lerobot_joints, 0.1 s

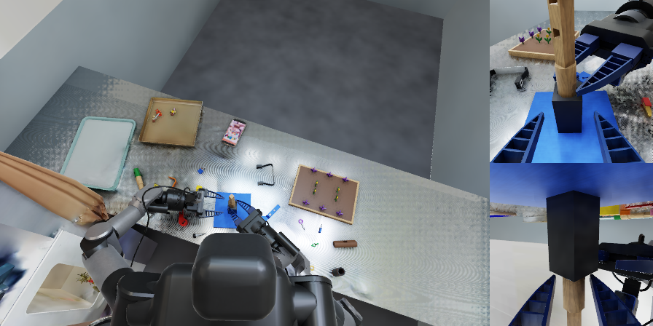R joints 8 -32 34 -117 -52 5 51, 353 -6 108, 72 67 -21, -68 73 -1, 38. L joints -42 53 -61 -71 -24 -58 28, 358 49 86, -2 -97 -26, -100 3 0, 57. Camera 30 -36 1193, 43 -1 -90, 1 -100 2
{"right_j1.pos": 7.6, "right_j2.pos": -31.8, "right_j3.pos": 34.5, "right_j4.pos": -117.0, "right_j5.pos": -52.0, "right_j6.pos": 5.5, "right_j7.pos": 51.1, "right_grip.pos": 37, "left_j1.pos": -42.3, "left_j2.pos": 52.6, "left_j3.pos": -61.0, "left_j4.pos": -70.8, "left_j5.pos": -23.6, "left_j6.pos": -57.9, "left_j7.pos": 28.3, "left_grip.pos": 56}

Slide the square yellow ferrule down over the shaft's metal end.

{"right_j1.pos": 9.6, "right_j2.pos": -35.5, "right_j3.pos": 35.0, "right_j4.pos": -119.4, "right_j5.pos": -53.1, "right_j6.pos": 3.2, "right_j7.pos": 51.5, "right_grip.pos": 38, "left_j1.pos": -42.3, "left_j2.pos": 52.6, "left_j3.pos": -61.0, "left_j4.pos": -70.8, "left_j5.pos": -23.6, "left_j6.pos": -57.9, "left_j7.pos": 28.3, "left_grip.pos": 55}
